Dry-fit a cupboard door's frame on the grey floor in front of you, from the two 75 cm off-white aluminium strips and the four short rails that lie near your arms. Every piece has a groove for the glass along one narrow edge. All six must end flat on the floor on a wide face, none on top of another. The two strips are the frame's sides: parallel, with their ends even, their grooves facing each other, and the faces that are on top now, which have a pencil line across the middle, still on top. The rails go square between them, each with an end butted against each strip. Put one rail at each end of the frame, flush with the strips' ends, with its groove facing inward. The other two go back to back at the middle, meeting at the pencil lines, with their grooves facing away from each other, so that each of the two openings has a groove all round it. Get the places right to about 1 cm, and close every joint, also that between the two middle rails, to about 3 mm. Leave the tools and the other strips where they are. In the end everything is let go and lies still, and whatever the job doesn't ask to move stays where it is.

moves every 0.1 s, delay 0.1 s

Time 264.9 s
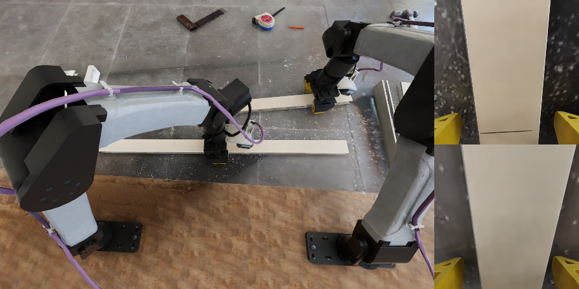C568 R575640344499600502514502401065 L499641303512599499498499400068

R503460498498497500500 L499509499501499499460
R504451496499497500500 L499509499501499499460
R505451495 L498509498500499500471
R517455489 L497509497500499500481
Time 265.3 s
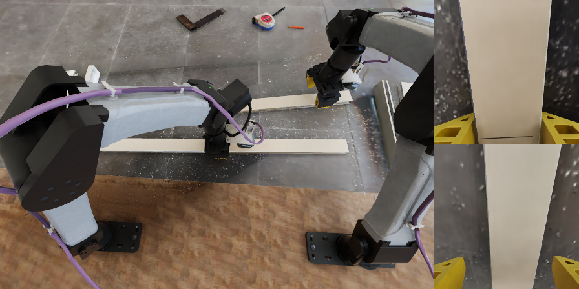C568 R575634345499600501515501401065 L499641303513599500498500400040

R530455485 L497509497500499500481
R536454484 L497509497500499500481
R545454485 L497505496
R546457484503498499500 L497500497
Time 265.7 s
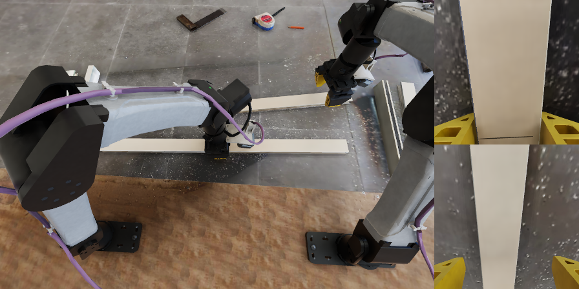C568 R583627341499600498515498401065 L499641303513599500498500400040

R545461482503497499500 L497496497
R533467485502497499500 L498496497
R534468484502497499500 L498488497
R537469482502497499500 L498481497
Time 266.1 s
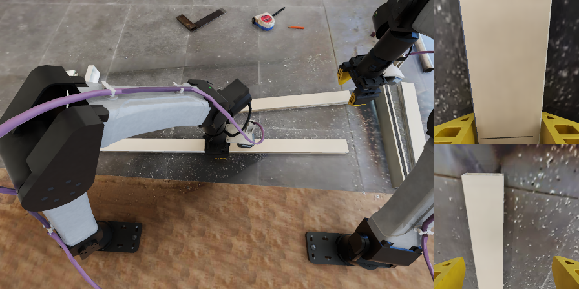C568 R594623338499600498515498401065 L499641303513599500498500400040

R544466480502497499500 L498473497
R536467484503497499500 L498474498
R534466485503497499500 L498461500
R533464487504496499500 L499449501
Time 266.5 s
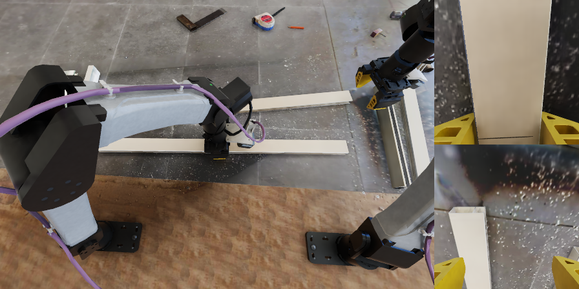C568 R606621333498600496514497401065 L499639302511599497498497400040

R530464488504497498500 L500445501503499498490
R528467488504497498500 L501447516507500497490
R523469488503497498500 L499453528510500497490
R517470491503497498500 L497464529510500498490
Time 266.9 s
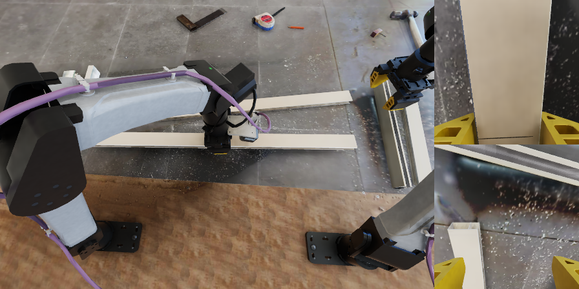C568 R613618331498600497515497401065 L501628304512599498498498400040

R512471493504498498500 L494474538513500499490
R509474494503498498500 L491483545515500500490
R507476494503499498500 L493488552517501500490
R507476494503499498500 L495491542514501501490
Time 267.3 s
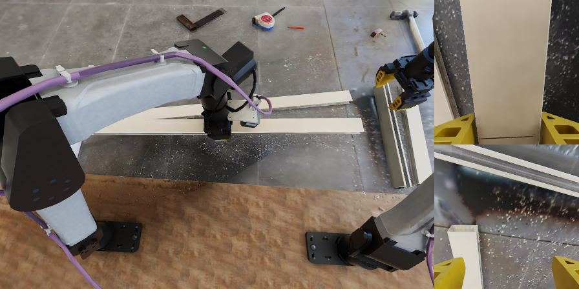C568 R615617331498600497517497401065 L499622314513599507499507400040

R507476495504499498500 L498494545515502500490
R507476495504499498500 L500493550516502500490
R507476495504499498500 L501491559519502498490
R507476495504499498500 L501490551517501498490
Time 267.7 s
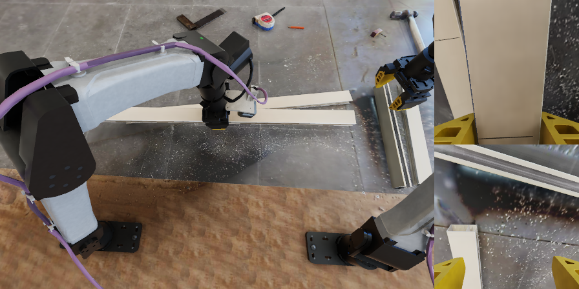C568 R615617331498600497517497401065 L499624322512599512497512401040

R507476495504500498500 L500489552518501498490
R506478496503500498500 L502488554519501498490
R505482497 L503488562521502498490
R504483497 L502488552518501498490
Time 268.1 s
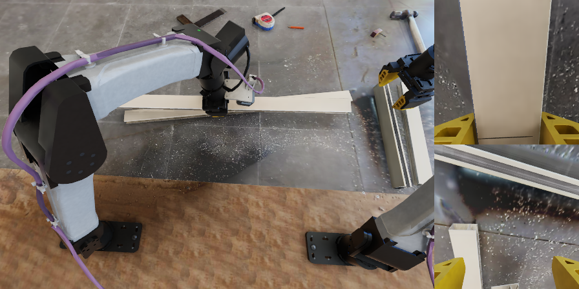C568 R615615330498600498517498401065 L499624334513597522496522403040

R504484497 L501486554519500498490
R504485497 L501485556519500498490
R504485498 L502484564521501498490
R504485498 L501484554519500498490
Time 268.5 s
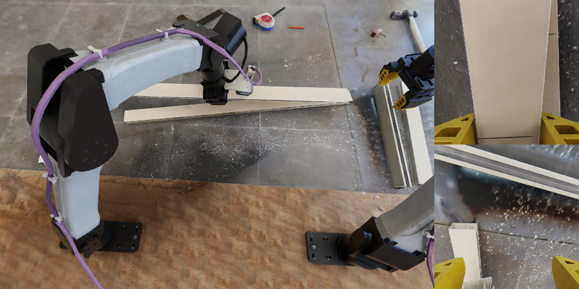C568 R615615330498600498517498401065 L499625346513594530495531405040

R505485497 L499483555520500498490
R504485498 L500482557521500498490
R504485498 L502481565523500498490
R505485497 L501481556520499498490
